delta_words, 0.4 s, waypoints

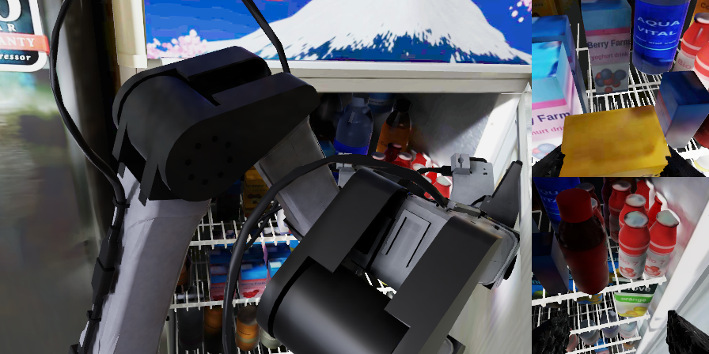R 291 413 548, 3 44 90, 100 0 -4, 59. L 149 441 595, -1 36 93, 100 3 0, 44. Camera 529, 5 55 83, 100 -8 0

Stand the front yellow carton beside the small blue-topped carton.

R left 4 near 1 ccw 2 open 1 L right 1 up 1 near 1 tipright 1 close 6
